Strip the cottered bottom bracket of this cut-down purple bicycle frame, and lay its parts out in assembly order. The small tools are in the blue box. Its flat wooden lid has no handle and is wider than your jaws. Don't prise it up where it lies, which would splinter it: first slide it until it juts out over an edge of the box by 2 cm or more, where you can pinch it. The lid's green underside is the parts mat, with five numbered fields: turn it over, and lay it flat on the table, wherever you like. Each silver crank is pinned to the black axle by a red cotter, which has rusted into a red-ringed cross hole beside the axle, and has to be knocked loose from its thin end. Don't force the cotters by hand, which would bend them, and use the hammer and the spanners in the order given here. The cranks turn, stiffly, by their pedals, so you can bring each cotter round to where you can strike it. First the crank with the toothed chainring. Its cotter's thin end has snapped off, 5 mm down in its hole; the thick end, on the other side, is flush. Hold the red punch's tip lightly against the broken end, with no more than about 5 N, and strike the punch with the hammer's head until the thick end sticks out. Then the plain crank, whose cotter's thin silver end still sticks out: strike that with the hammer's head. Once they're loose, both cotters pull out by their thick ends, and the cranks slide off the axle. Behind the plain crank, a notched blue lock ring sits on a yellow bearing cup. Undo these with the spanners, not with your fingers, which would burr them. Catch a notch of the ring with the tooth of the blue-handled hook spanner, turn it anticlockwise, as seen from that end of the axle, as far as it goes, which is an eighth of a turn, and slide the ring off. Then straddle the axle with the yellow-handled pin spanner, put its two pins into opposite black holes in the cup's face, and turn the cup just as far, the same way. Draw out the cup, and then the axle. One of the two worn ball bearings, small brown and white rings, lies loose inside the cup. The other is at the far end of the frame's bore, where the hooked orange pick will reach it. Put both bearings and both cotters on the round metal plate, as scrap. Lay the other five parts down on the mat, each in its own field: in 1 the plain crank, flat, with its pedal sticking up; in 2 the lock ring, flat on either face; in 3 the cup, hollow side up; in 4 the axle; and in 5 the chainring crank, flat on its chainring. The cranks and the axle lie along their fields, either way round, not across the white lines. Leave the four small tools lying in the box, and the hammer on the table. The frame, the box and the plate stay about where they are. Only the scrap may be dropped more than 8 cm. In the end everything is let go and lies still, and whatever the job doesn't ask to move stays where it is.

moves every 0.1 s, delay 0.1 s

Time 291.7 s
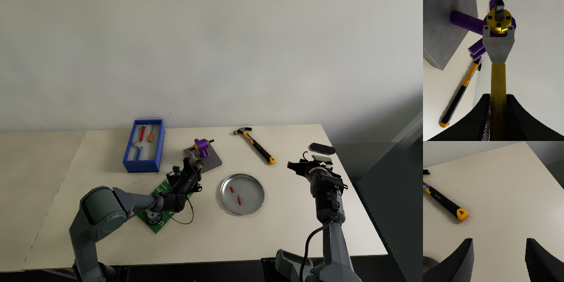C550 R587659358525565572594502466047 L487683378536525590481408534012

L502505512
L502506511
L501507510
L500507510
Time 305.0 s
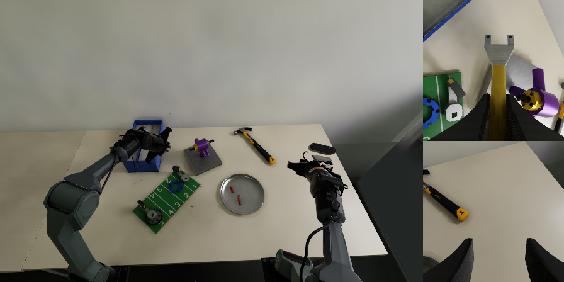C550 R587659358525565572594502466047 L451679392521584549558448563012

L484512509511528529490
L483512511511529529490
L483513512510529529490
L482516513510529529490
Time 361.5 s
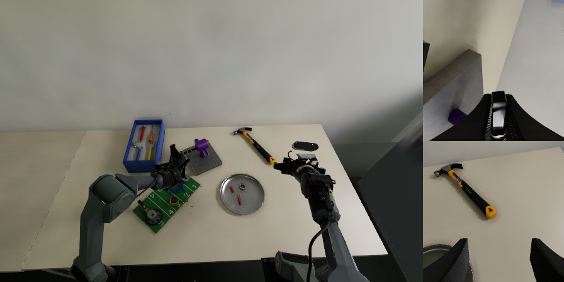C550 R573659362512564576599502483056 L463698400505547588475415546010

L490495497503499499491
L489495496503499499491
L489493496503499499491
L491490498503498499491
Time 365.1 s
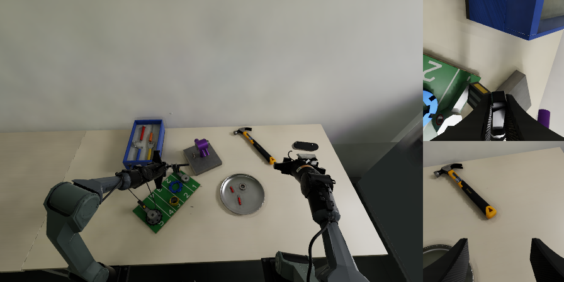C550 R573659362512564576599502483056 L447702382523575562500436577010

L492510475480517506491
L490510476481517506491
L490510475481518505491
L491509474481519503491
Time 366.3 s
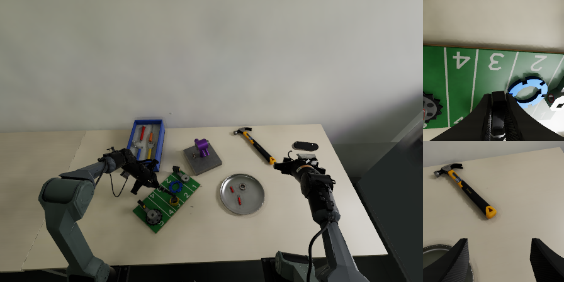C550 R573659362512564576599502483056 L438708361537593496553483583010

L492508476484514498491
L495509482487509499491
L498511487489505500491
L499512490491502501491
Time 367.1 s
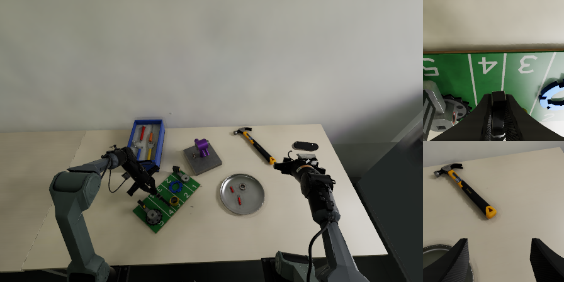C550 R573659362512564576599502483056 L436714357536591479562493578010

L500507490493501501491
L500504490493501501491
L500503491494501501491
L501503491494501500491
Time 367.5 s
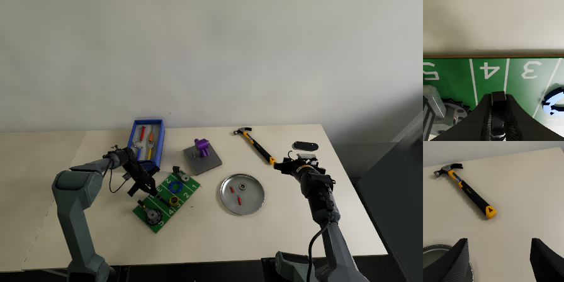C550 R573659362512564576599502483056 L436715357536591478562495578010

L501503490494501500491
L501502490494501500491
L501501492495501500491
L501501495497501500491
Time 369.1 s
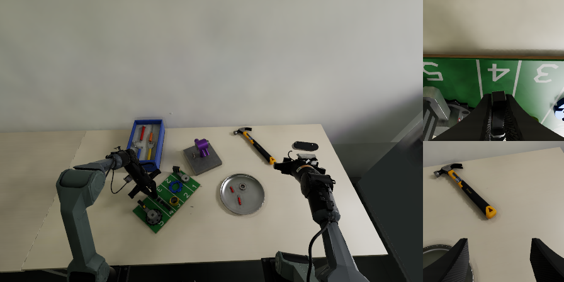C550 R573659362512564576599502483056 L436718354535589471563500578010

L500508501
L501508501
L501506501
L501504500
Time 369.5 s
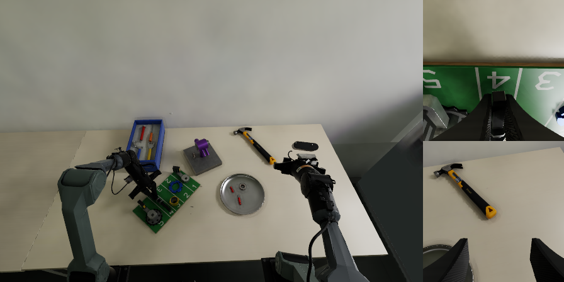C550 R573659362512564576599502483056 L436720354535589471563500577010

L501503500
L501503500
L501502501
L501502501
L501502500
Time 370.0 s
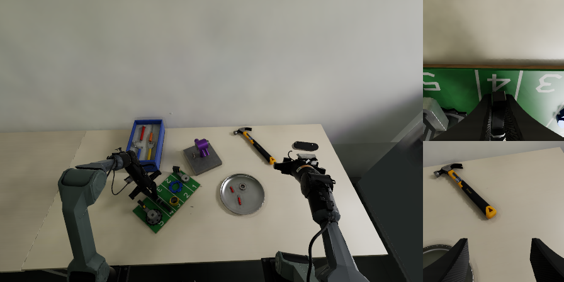C550 R573659362512564576599502483056 L436720354535589472563500577010

hold
hold
hold
hold
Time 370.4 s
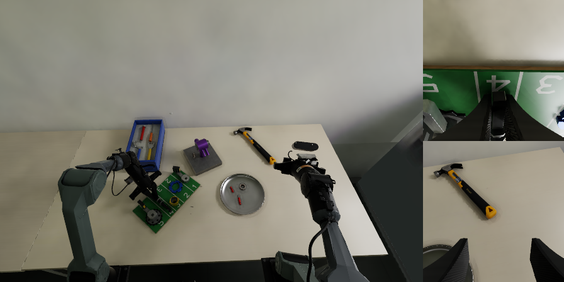C550 R573659362512564576599502483056 L436721354536589472563499578010

L500500500
L500501500
L500501500
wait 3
L500501500500499500521
L500501500500499500521
L499501500500499500515
L498501500
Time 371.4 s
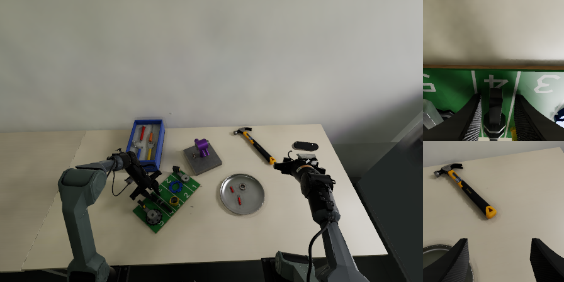C550 R573659362512564576599502483056 L437721354536589473562498578029

L498501499
L498501499
L498501499
L498501499
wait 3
L497492501501500500516
L494483502503500500516
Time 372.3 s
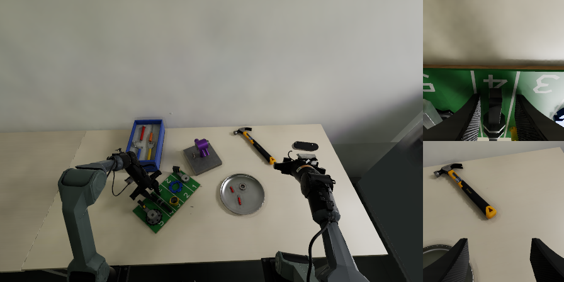C550 R573659362512564576599502483056 L437721354536589473562498578038

L493475504504500499508
L493469507505500498500
L502469511509507497500
L509471515513514497500
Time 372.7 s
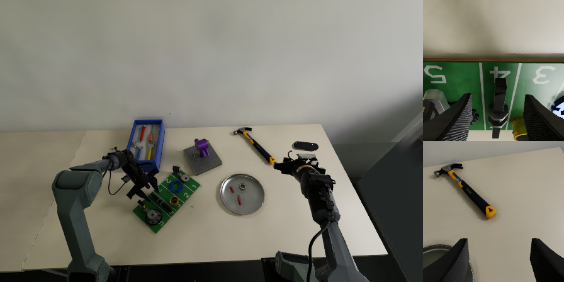C550 R573659362512564576599502483056 L434715355537590476562495578046

L513472520516518497500
L517472522518520497500
L517473522518520496500
L517474523519520496500
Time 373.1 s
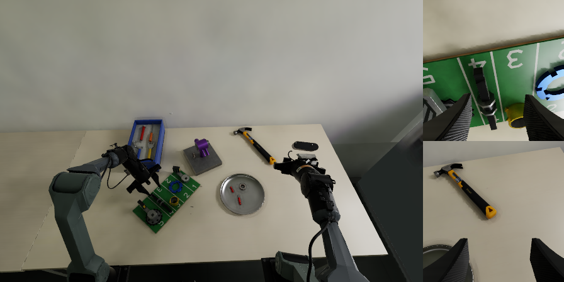C550 R573659362512564576599502483056 L437710359535592483576483562046

L517476525520519496500
L518476526520519496500
L518477527520519496500
L519476527520519496500
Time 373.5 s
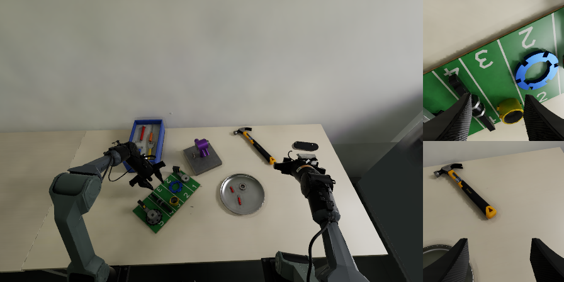C550 R573659362512564576599502483056 L440707363535593489586473544046

L519477527520519495500
L520478527520518495500
L520479527521518495500
L520480527521518495500
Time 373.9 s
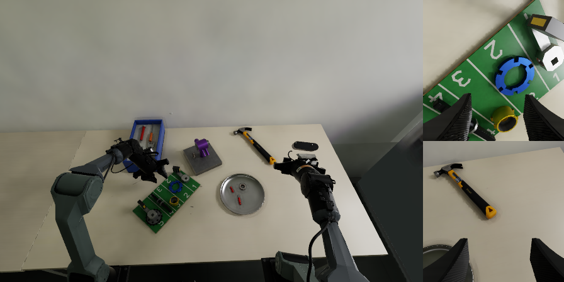C550 R573659362512564576599502483056 L444705370536593497592465520046

L520481526520519495500
L520481526520519495500
L521483526520519495500
L521486525519519495500
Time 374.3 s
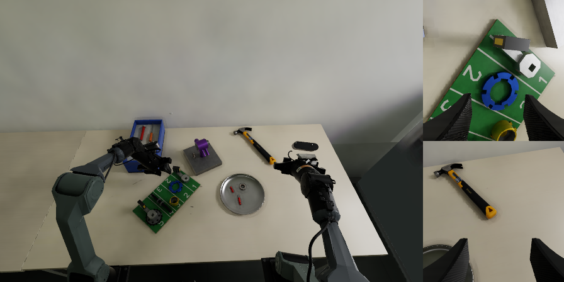C550 R573659362512564576599502483056 L448702376540591506591460493046

L521488525519519496500
L520488525519519496500
L520488525519518495500
L520489525519518495500
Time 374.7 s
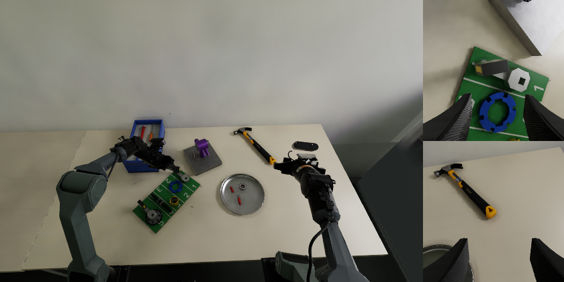C550 R573659362512564576599502483056 L453702382546588513585461464046

L520490526519518495500
L519490526519518496500
L518491526519518496500
L518491526519518495500
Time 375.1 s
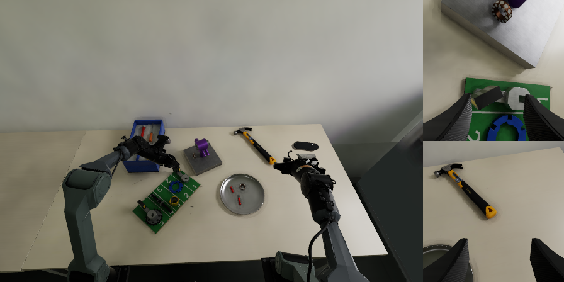C550 R573659362512564576599502483056 L457703388552584518573467441046

L518492526519518495500
L517492525519518495500
L517493525519518495500
L517494525518518495500
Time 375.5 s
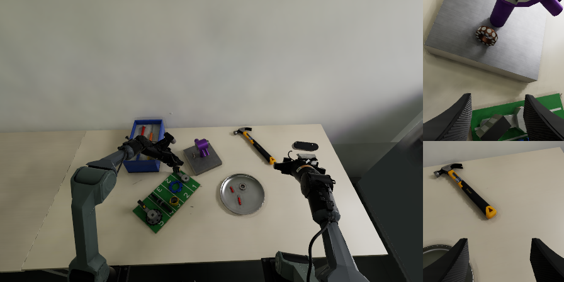C550 R573659362512564576599502483056 L462705394559578519557477421046

L515494524517517495500
L514494521515515495500
L513493516513513496500
L510490511508508496500
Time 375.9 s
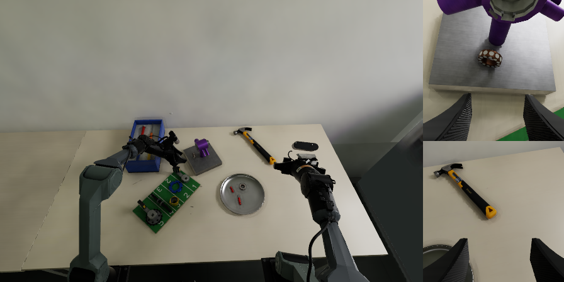C550 R573659362512564576599502483056 L466708401564574521542489410046

L509489509507507496500
L509489509506506496500
L509490510507507496500
L509491510507507496500
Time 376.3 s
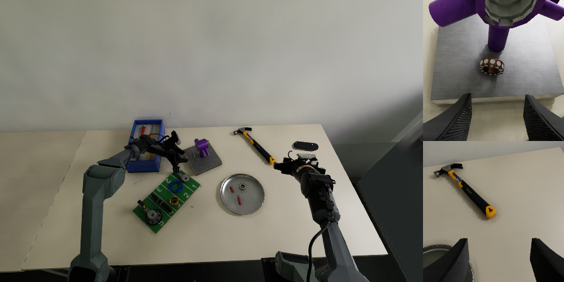C550 R573659362512564576599502483056 L467709402566572520536493407046

L509491510508508496500
L507490509507506496500
L506488507505504496500
L504486505503502496500
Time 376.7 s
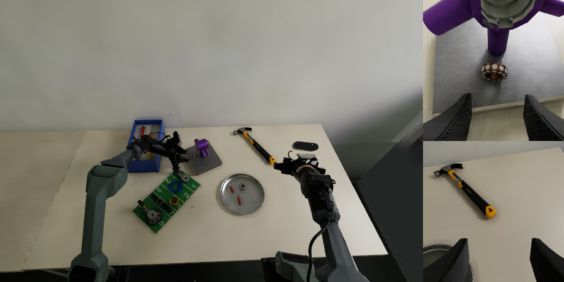C550 R573659362512564576599502483056 L468711404568570520529499404046

L504486505502501497500
L504486504501501497500
L504486504501501497500
L503489503
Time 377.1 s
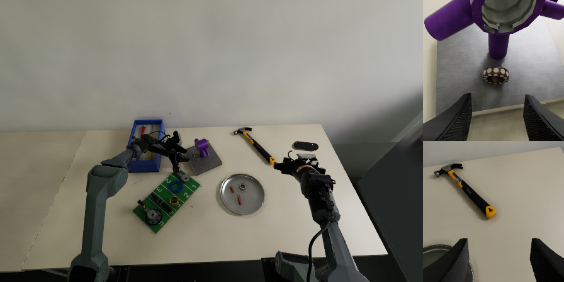C550 R573659362512564576599502483056 L469709405569569520528500404046

L501493502
L501497501
hold
hold
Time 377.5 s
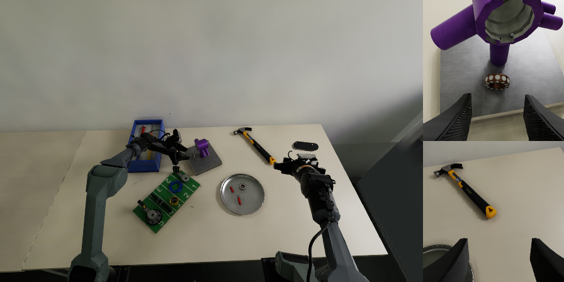C550 R573659362512564576599502483056 L469708405570568520528499404046

hold
L508505502
L515510503501499500500
L516512504
L518513503
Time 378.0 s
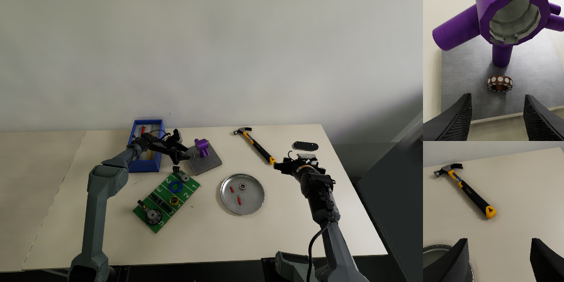C550 R573659362512564576599502483056 L471709406571568520528499404046

L516511504
L513509504
L509507504
L508506504
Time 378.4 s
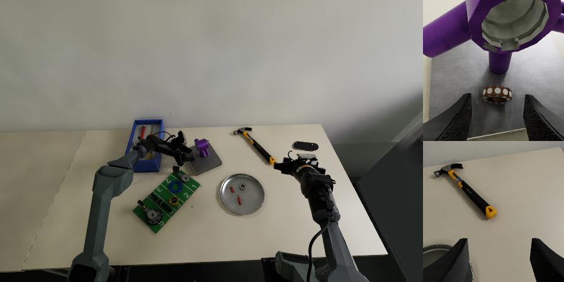C550 R573659362512564576599502483056 L475713407571568520528499404046

L509506504
L509505504
L509505503
L508505503
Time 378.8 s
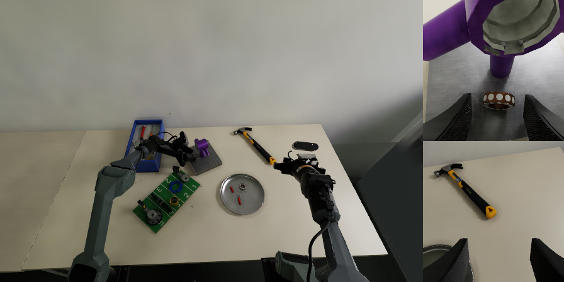C550 R573659362512564576599502483056 L477714408571568520529499404046

L506504502
L505503502
L504502502
L503501502
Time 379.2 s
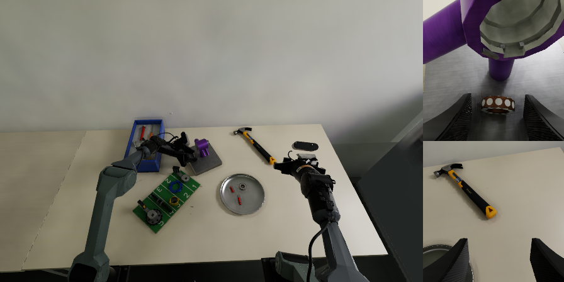C550 R573659362512564576599502483056 L478715408571568520528498404046

L503501502
L503501501
L503501501
hold
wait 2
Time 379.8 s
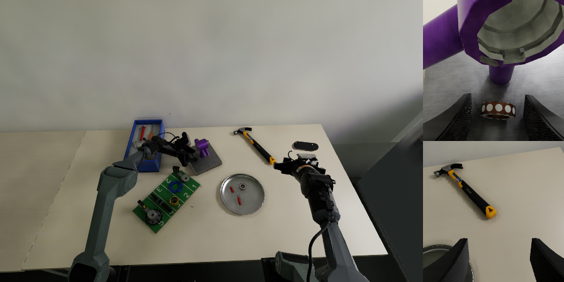C550 R573659362512564576599502483056 L479715408570568521529500404046

L499501500500500500466
L499501500500500500466
L499501500500500501480
L499501500500500501486
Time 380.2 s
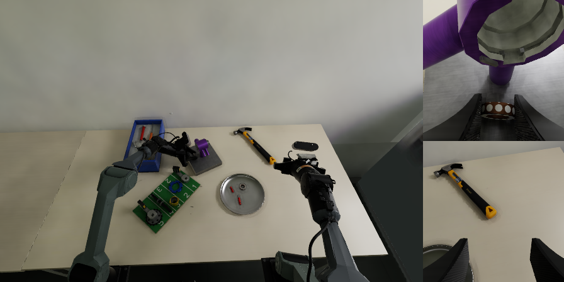C550 R573659362512564576599502483056 L479715408570568521529500404027

L499501500500500500486
L499501500500500500486
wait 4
L492488497
L485476495
L482462483498497504490
L481449473498495508490
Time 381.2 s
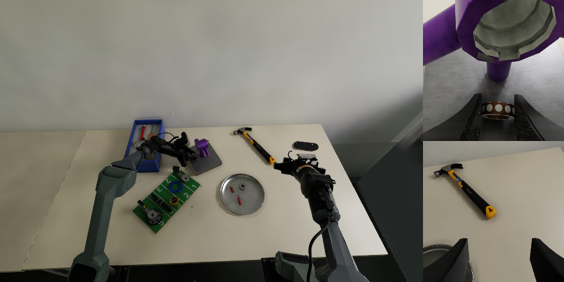C550 R573659362512564576599502483056 L476712406569570521530499405027

L494455466497494509490
L508466465497493509490
L518478465496494508490
L526488466496495507490
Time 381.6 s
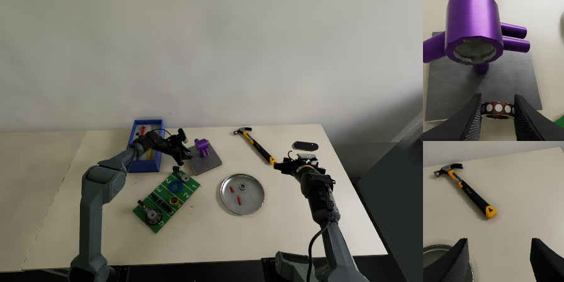C550 R573659362512564576599502483056 L475700397560576522535499406027

L529492468497495506490
L530494471498495505490
L532497472498496504490
L533499474498496504490
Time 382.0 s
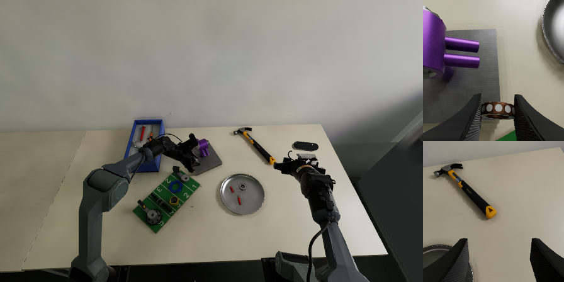C550 R573659362512564576599502483056 L486699385552583521540498408027

L533500475498496503490
L534501476499496503490
L535502477499496503490
L535503479499496503490
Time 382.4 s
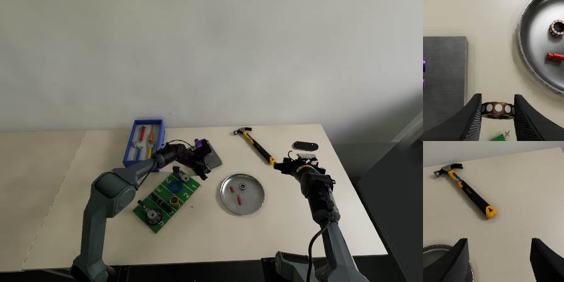C550 R573659362512564576599502483056 L497701377547586520543498410027

L536505480499497502490
L537506481499497502490
L537507481499497502490
L537507481499497502490
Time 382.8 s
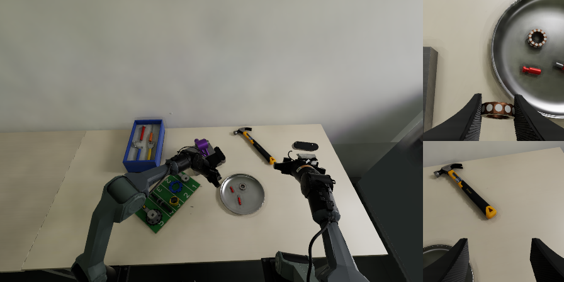C550 R573659362512564576599502483056 L509704370544588520545498411027

L537508480499497503490
L536509480499497503490
L535510479498498503490
L535510479498498503490
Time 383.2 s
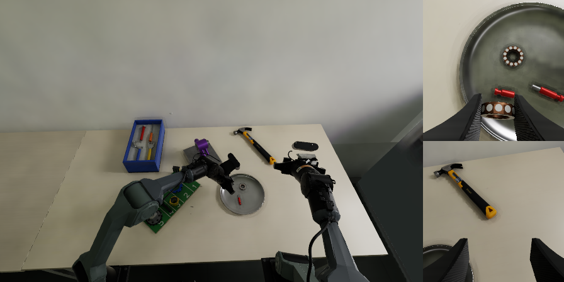C550 R573659362512564576599502483056 L522708364540589521548499412027

L534510480498498503490
L533510481498498503490
L531509482499498503490
L526508484499498503490
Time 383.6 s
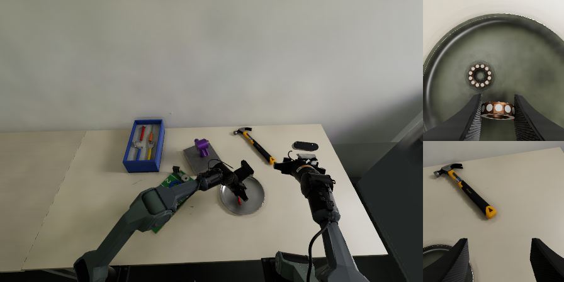C550 R573659362512564576599502483056 L534712359538590520549499413027

L521506487499498502490
L513503491
L508504496
L505506500
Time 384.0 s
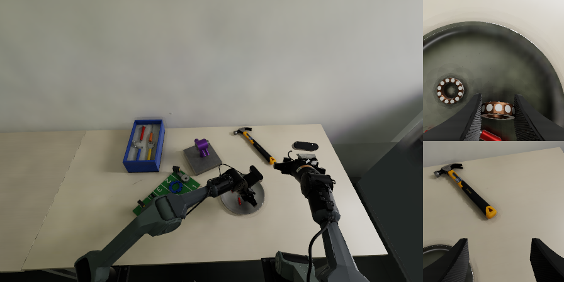C550 R573659362512564576599502483056 L539715356536591520550499413027

L504507502
L503504501
L502503500
L502502501
